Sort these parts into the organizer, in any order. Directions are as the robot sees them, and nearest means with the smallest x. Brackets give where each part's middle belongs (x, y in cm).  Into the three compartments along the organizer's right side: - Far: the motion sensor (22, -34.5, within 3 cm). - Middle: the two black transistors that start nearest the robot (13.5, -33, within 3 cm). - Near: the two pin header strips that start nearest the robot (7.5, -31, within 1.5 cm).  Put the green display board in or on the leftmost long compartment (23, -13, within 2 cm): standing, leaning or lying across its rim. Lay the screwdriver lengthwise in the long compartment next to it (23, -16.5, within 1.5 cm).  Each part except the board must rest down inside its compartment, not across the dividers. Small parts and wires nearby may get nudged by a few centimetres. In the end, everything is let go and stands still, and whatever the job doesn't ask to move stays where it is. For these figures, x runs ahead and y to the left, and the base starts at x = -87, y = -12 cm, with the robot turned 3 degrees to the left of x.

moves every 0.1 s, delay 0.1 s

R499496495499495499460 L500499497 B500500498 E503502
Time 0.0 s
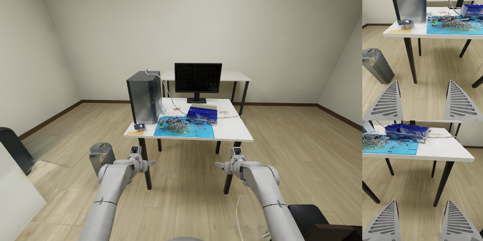C531 R572667408501565576600497501119e562607261 L449666407496564576600501504119e444607260 E500530

R498492491498490499460 L500499493
R499493489498490498460 L500500492
R500494489498490498460 L500500490
R498493488497488498460 L501500489
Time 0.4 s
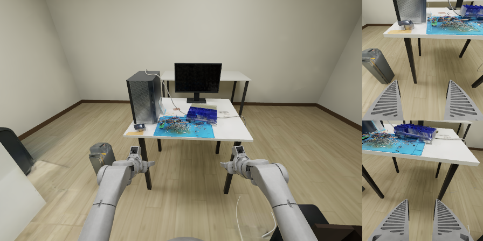C531 R571664405494566574599496512053e569608260 L449665405496564577600501504119e445607258 E500530

R500492487497488498479 L501500488
R500491487498489498494 L500500487
R500491488498489498500 L500500486
R499493487497489498500 L501500485
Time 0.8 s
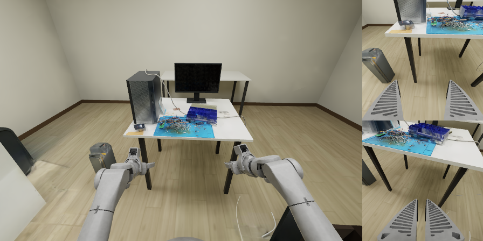C531 R570660400482569570595494531020e581607260 L449664400496564577600501504119e445608254 E500530

R501495491498492498500 L501500489
R500493492499492498500 L500500489
R497492489498490499500 L500499486
R498491489498489498500 L501500484
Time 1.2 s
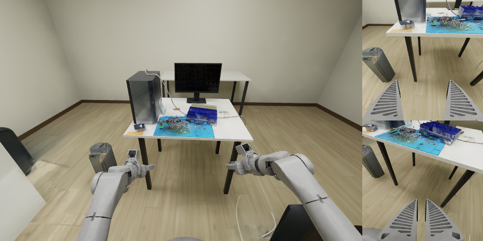C531 R570658396476571566591493541020e590606260 L449663397496564577600501504119e445608250 E500530

R500493493499492498500 L501501487
R499492493499492499500 L500500487
R496491490498490499500 L500499486
R498490490498489498500 L501499484
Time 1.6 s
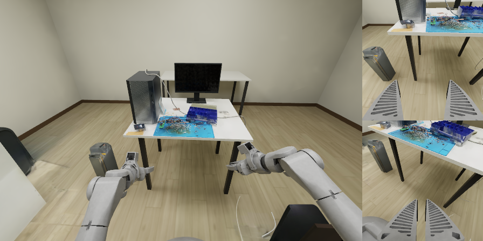C531 R570656392469574560585493552020e598603261 L450663392496564577600501504119e445609245 E500530

R499492494499492498500 L501500487
R500492493499492498500 L500501487
R497491490499490499500 L501500485
R498490490499489499500 L501499484
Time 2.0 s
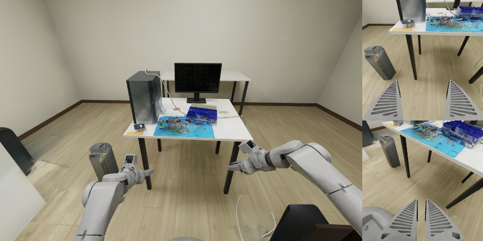C531 R569652388462576553576493565020e607598263 L450662386496564577600501504119e445609240 E500530

R499494492499492499500 L501500487
R500494493498492498500 L501500487
R497493490498490499500 L501499485
R500489491499489498500 L501499484
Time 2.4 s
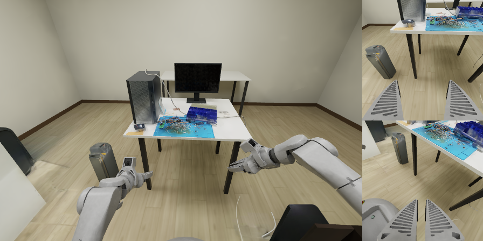C531 R568650384458578547568493573020e612594264 L450661382496564577600501504119e446609236 E500530

R500493492499492499500 L501501488
R500493493499492499500 L501500487
R498493490498490499500 L501499485
R499491490498489498500 L500499484
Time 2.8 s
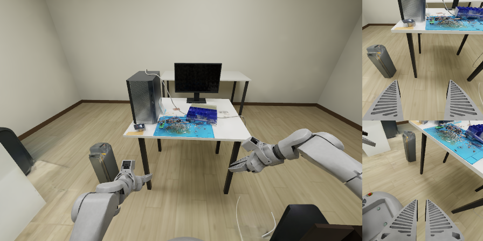C531 R567647380453580538556494583020e618589266 L450660377496564577600501504119e446608231 E500530

R500493493499492498500 L500500487
R500493494499492499500 L500500487
R499493490498490499500 L501499485
R500491491498490498500e515480508 L501499484
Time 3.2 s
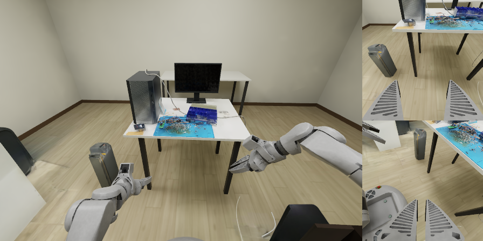C531 R567645376450581530546495588020e621585269 L451659372496564577600501504119e446608226 E500530

R501493494499493498500e514481506 L501500488
R505490497500493498500 L500500487
R501492493499490499500 L500499485
R500491491499489499500 L500499484
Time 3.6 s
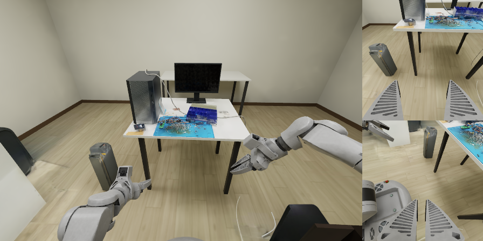C531 R566643372449583522535497594020e625579272 L451658367496564576600501504119e446607221 E500530

R501492495500493498500e510482507 L500499488
R501494495500492498500e511480507 L501498489
R503489496501490498500 L501498487
R501488494500490498500 L500498485
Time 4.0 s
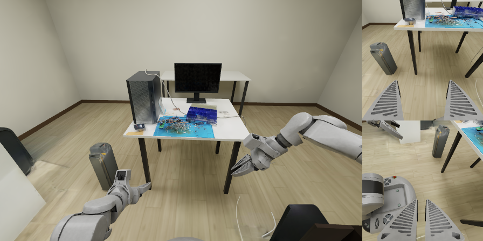C531 R566641368448584513522498598020e628573274 L451658362496564576600501504119e446605216 E500530

R501493495500493498500 L500499488
R501494496501492498500e506486505 L500498488
R500496492501490498500e507484504 L500497487
R502488498503490498500 L500497485
